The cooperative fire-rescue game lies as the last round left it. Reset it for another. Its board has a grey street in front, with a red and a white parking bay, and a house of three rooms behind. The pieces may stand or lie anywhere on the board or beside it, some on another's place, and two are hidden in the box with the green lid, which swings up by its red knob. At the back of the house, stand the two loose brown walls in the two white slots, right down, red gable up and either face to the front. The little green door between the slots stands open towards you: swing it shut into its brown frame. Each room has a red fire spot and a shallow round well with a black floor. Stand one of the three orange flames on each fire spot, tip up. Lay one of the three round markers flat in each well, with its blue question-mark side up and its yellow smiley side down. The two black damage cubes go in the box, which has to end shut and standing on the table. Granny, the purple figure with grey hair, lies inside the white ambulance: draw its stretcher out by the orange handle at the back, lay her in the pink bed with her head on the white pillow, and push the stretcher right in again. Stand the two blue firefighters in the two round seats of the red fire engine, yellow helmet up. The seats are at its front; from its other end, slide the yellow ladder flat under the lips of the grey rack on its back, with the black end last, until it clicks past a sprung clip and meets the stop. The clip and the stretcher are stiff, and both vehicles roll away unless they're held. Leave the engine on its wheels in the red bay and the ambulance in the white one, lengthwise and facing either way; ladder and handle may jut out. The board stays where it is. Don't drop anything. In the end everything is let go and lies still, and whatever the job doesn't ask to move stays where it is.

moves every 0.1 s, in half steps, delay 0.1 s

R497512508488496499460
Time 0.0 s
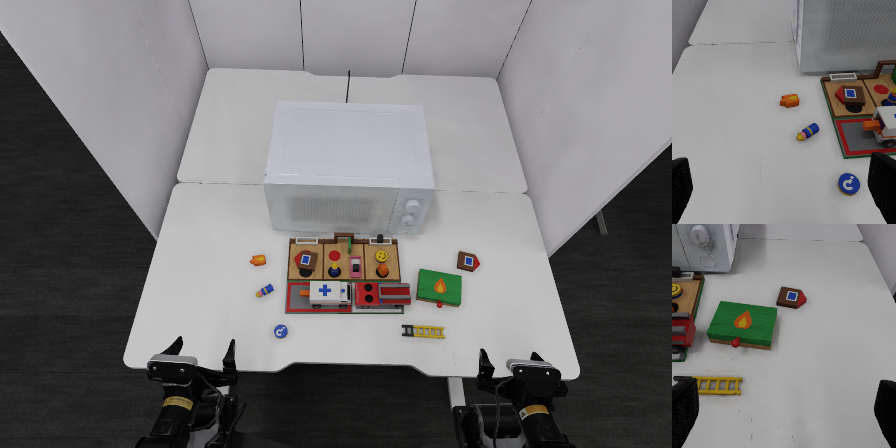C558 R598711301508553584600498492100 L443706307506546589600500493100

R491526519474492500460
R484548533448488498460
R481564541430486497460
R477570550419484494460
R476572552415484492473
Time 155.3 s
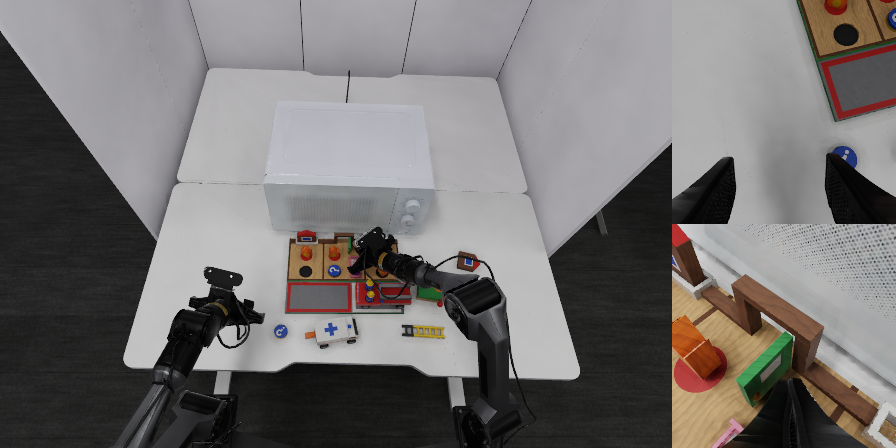C558 R523760392449560561577500564000 L453724335513585551597500475050

R474502496
R474506500
R472506504
R474506508
R477504512
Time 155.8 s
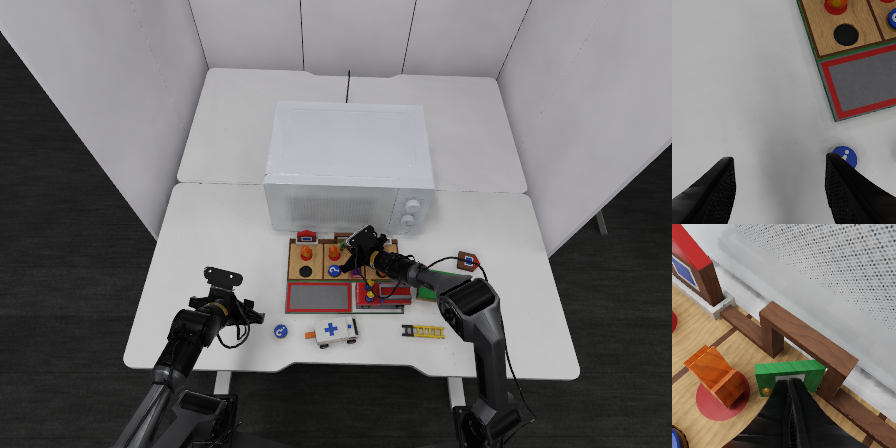C558 R518760392449561561577500564000 L453724335513585551597500475050

R481506515
R485506519
R493506513
R498508506
R502506504
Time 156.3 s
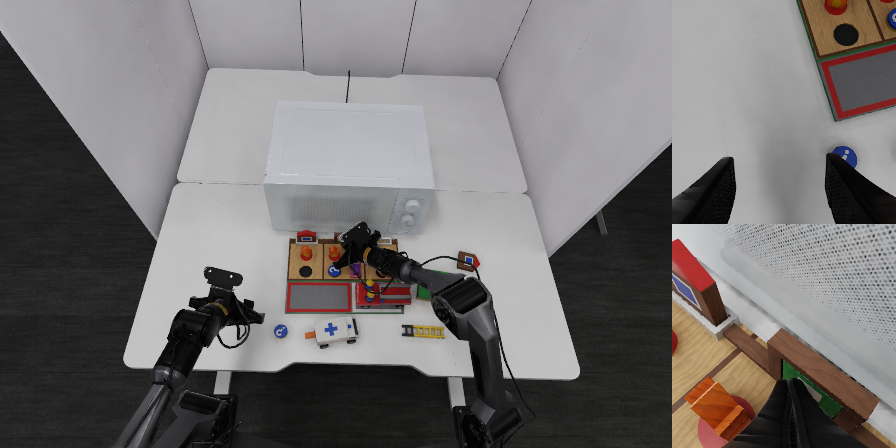C558 R514760395449561561577501564000 L453724335513585551597500475050

R504504504
R504504504
R504504504
R504504504
R504504502
R502502502
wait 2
R510488495
R517476491
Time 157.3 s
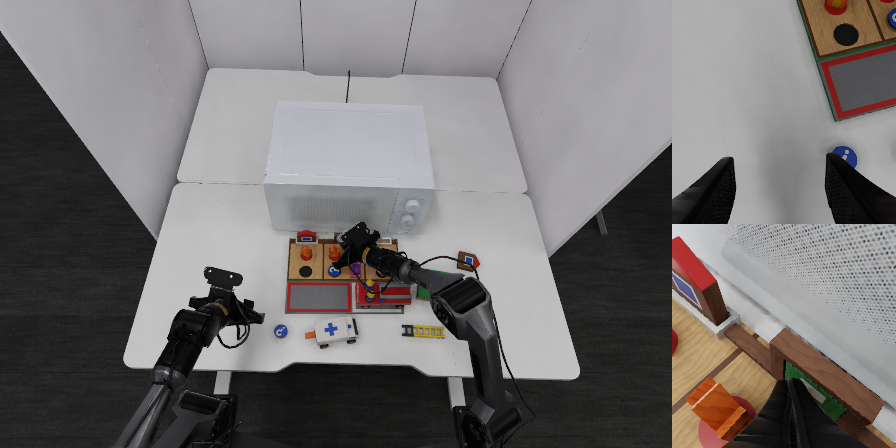C558 R514761395449561561577500564000 L453724335513585551597500475050

R536456475498508494500
R549442460495514488500
R583454454480526475500
R609472452466536466500
R615490452452536467500
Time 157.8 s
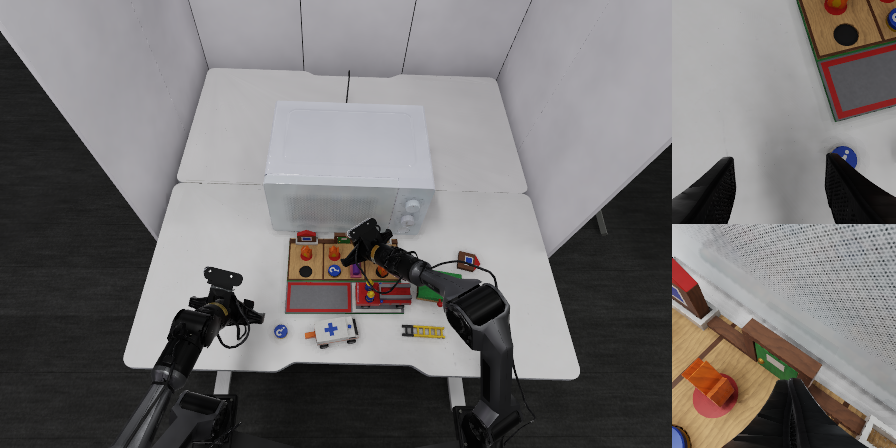C558 R527751391465570563585495552000 L453724335513585551597500475050

R609500450446532474500
R586506464451526485500
R568510473457522491500
R541518485470512496500
R521528490478506498500
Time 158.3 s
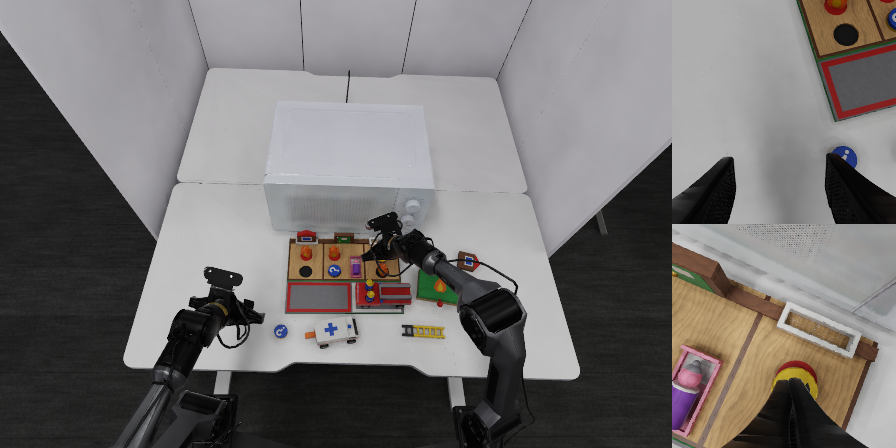C558 R544752385485590541594499535000 L453724335513585551597500475050

R507524491488502499500
R503514492494500498500
R502504494
R502502496
R500502496
R500502496
R500502496
R500502496
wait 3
R502500498498500500540
R502502498498500500540
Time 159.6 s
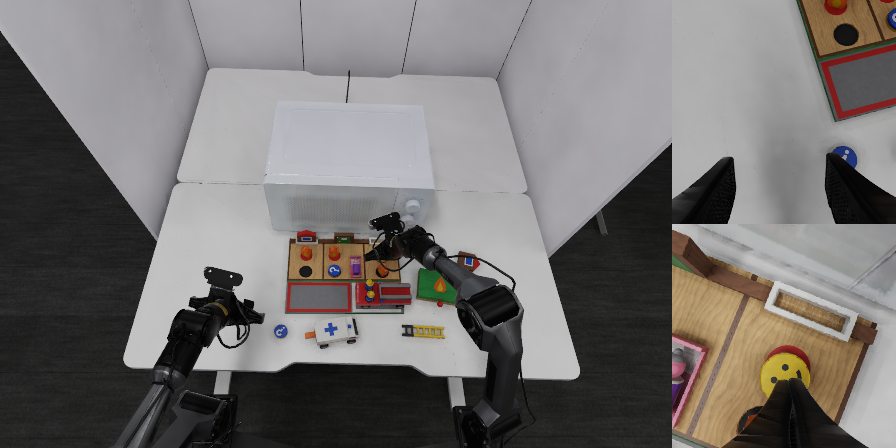C558 R545755384486592536594500535011 L453724335513585551597501475050

R500500498500500500540
R500500500500500500522
R500500500500500500508
hold
hold
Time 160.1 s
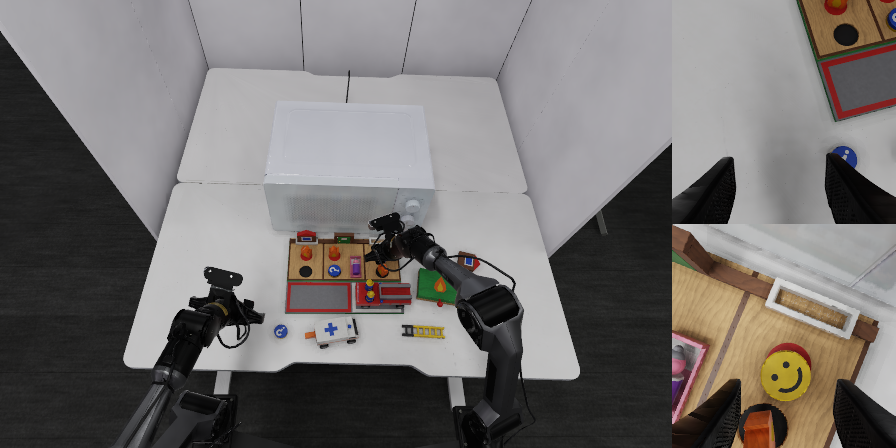C558 R545755383486592536594500535052 L453724335513585551597501475050

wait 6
R498514502
R496528504
R495542508
R493552513
R495546514
R495538514
R497522510
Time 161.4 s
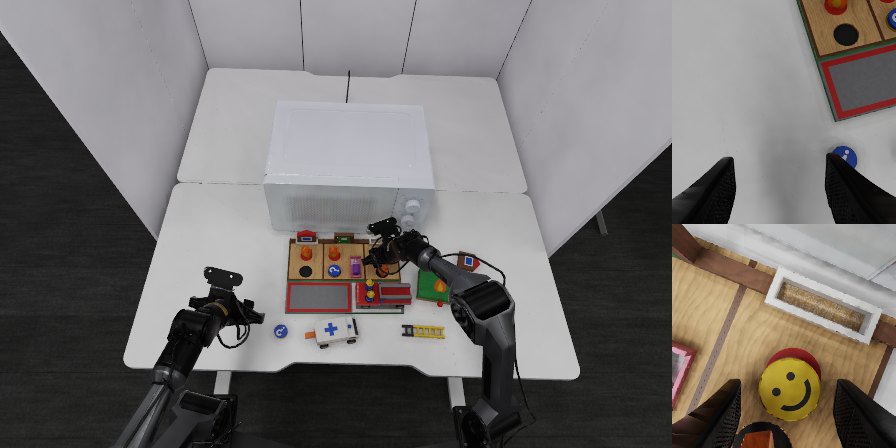C558 R544764384486593534594501535052 L453724335513585551597501475050

R499510510
R501502508
R501500508
R501500508
R501500508
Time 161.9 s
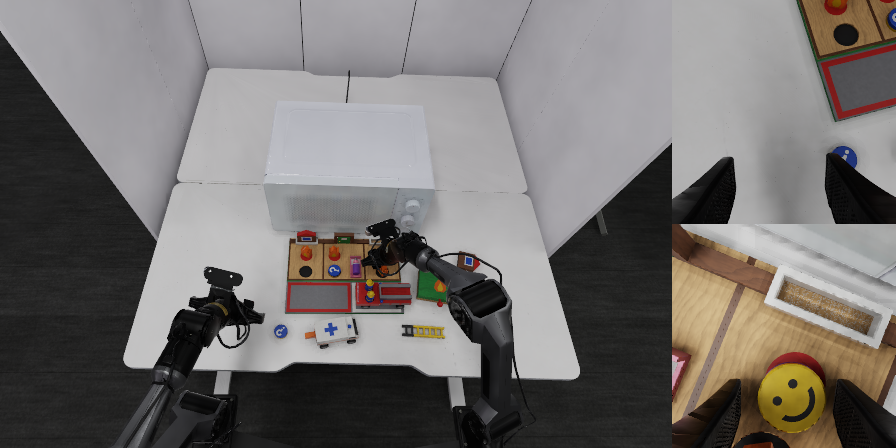C558 R544765385486593535594501535052 L453724335513585551597501475050

R500500506
R500500504
hold
hold
hold
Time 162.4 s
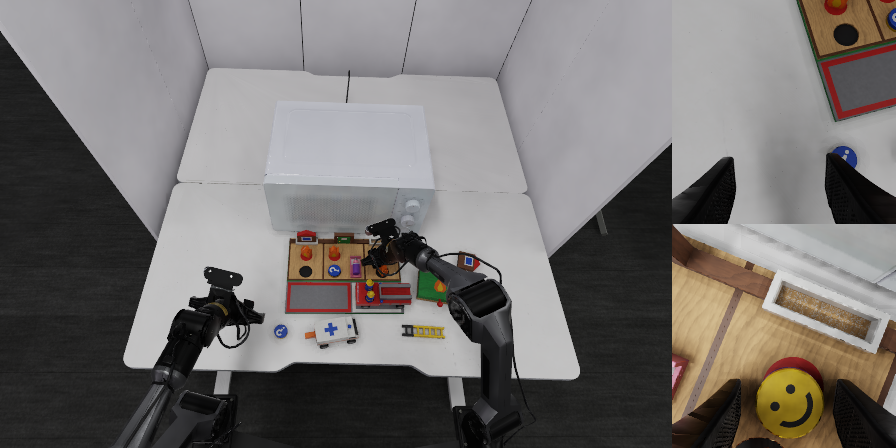C558 R544765385486592536594500535052 L453724335513585551597501475050

R500500500500500500471 L517496507497498492500
R500500500500500500471 L533492512493498486500
R498484500502500502484 L560484524484490471500
R496466500506500504489 L580480532475480458500
R489434489517506515489 L593478536464468444500
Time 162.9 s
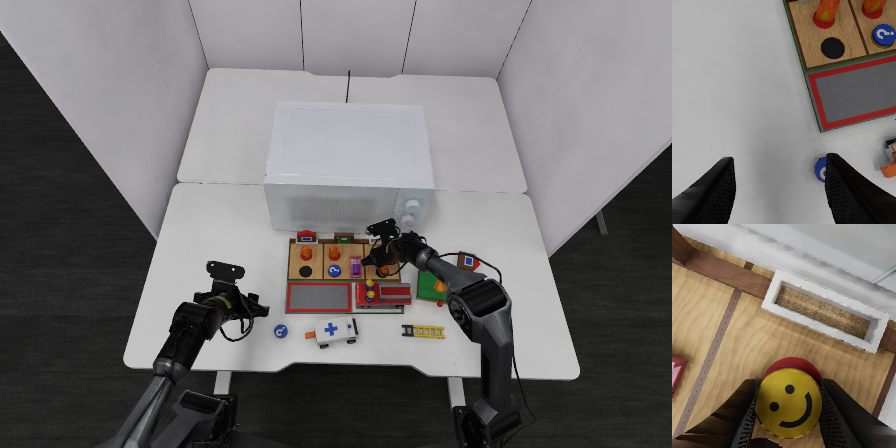C558 R544764385486592536594500535035 L460721339520585548597488480050

R483404479526514526489 L595478536458460439500
R465386462535522548490 L594478532451456435500
R446378446541526563490 L590478530449454435500
R437382436539526575490 L586478528445456436500
R437384436536526582490 L582478528444456438500
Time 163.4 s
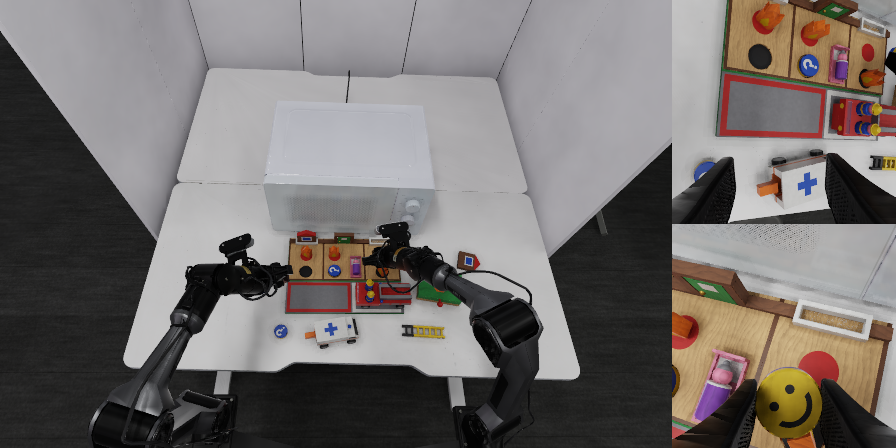C558 R538744377468574559595523523035 L478716346545584532583448518050

R444386440530522586490 L584476528442460438500
R446386440526516590490 L584476528440462438500
R448390439524508583490 L588474528438466440500
R452396441521502575490 L592472528436470442500
R460410451516498559490 L592470528438478446500
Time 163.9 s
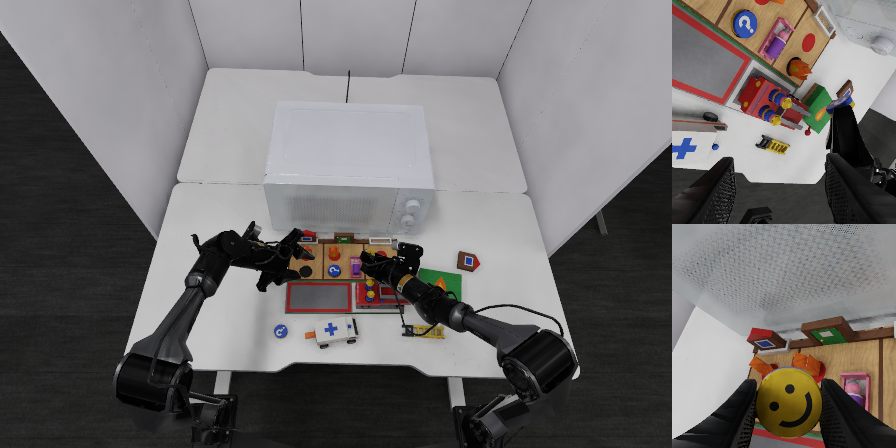C558 R528724365444537574571567520035 L495711354570569517547437562050

R467422456511496549490 L590472526443484452500
R476440466508496534490 L581482516451492461500
R482452473508496524490 L575492511458496469500
R491468483505498514490 L560502502471502480500
R495480490503498508490 L550506499481506487500
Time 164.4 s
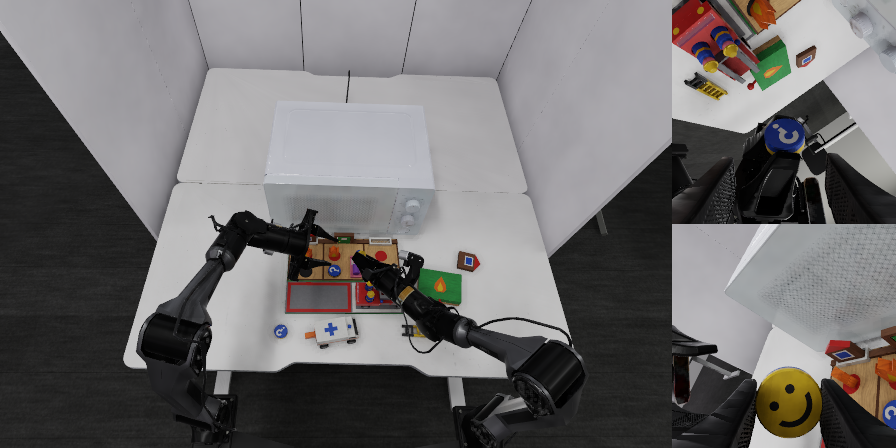C558 R523713359436519575554580526035 L509709360584554505526451583050

R498488494 L532504494489506493500
R500490496 L520500493494504496500
R500490496 L512500493496504496500
R500490496 L510498493496502496500
R500492496 L508500493496502496500
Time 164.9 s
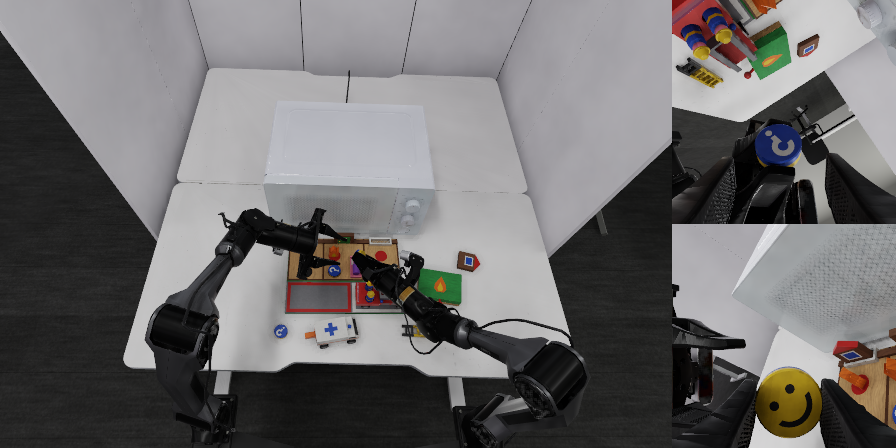C558 R523712359436518575552582525035 L512709360585552503527452584050

R498496496 L508500493496502496500
L508502493
L506502494
L502502496
hold
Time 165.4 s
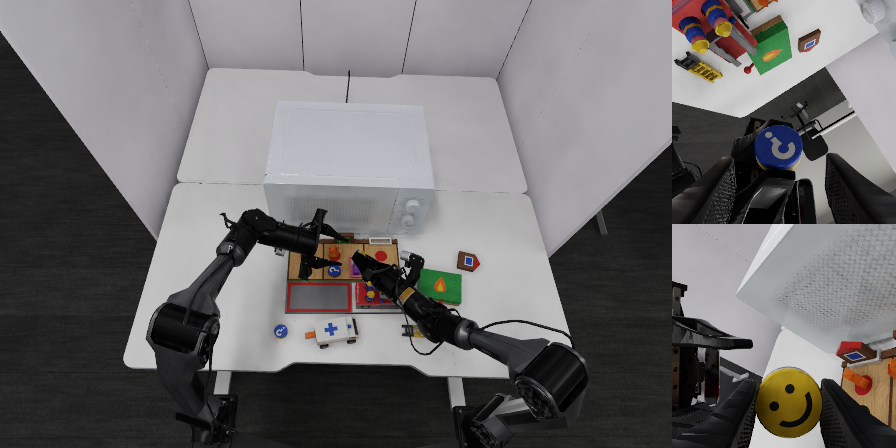C558 R523712359435517574552582526035 L513709359586551501527453584050

hold
hold
L512510499
L524516500498502500500
L538524501
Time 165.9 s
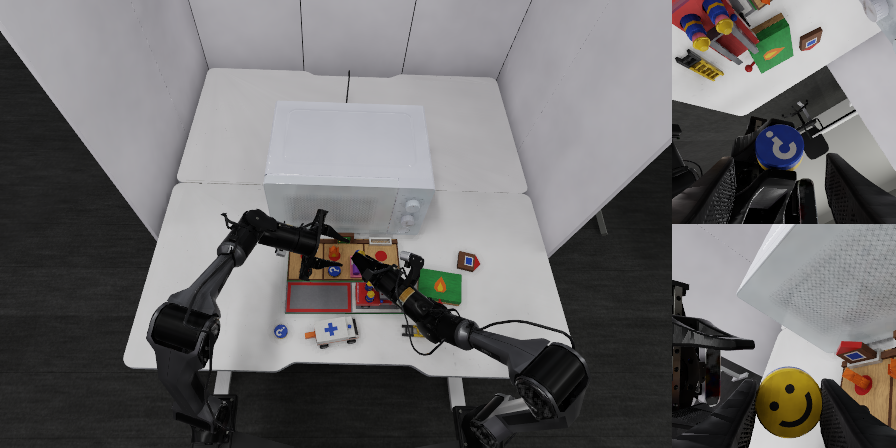C558 R522712359435517574552581527035 L515710358586551499528455585050

L547528507
L541522511
L535514512
L519504513
L509498511506496500500
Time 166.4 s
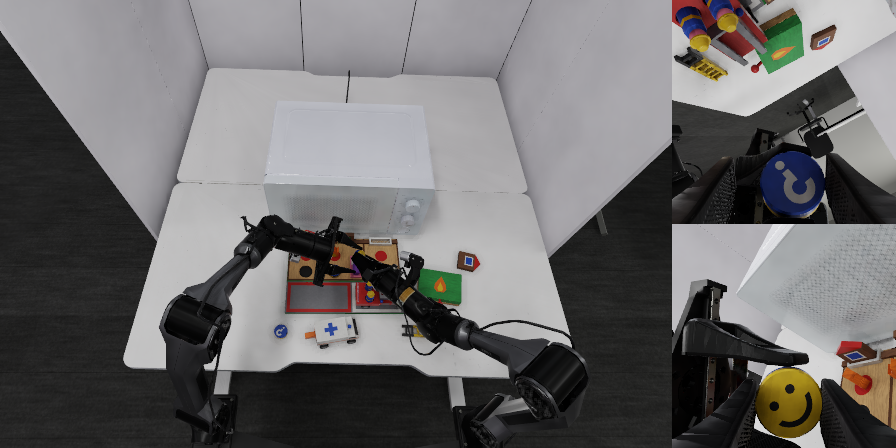C558 R522712359435517574552581527035 L523716357586551497529457585050

L503494512
L503494512
L501494510
L501494510
L501494510
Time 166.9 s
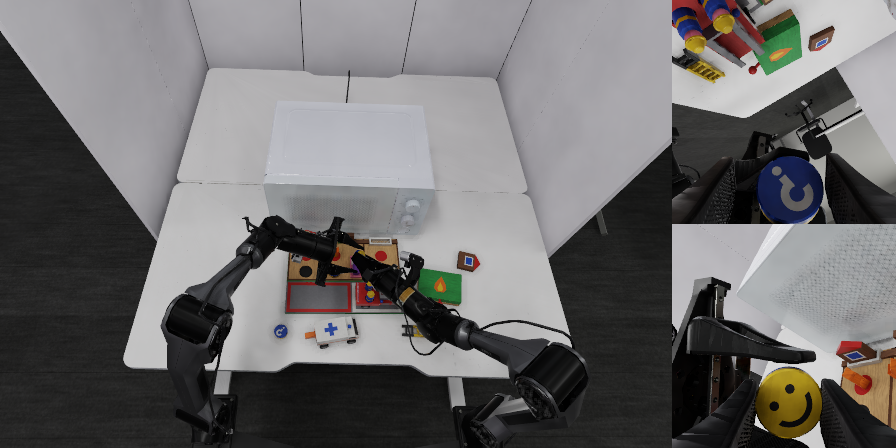C558 R522712359435517574552581527035 L523716358586551499528456585050

L500494506
L500496504
hold
hold
hold
L500500500500500500474
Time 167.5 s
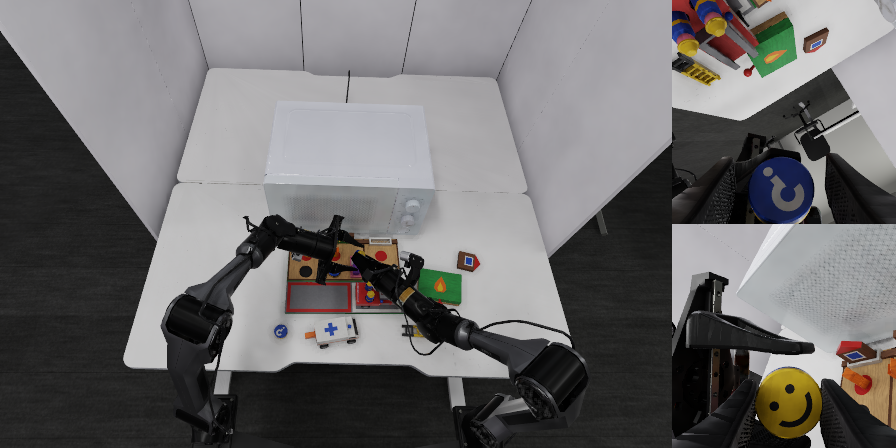C558 R522712359435517574552581527035 L523715359586551500527455585050

L500500500500500500474
L500500500500500500487
L500500500498500500490
L500500500500500500490
L500500500500500500490
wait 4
R502500500500500500517
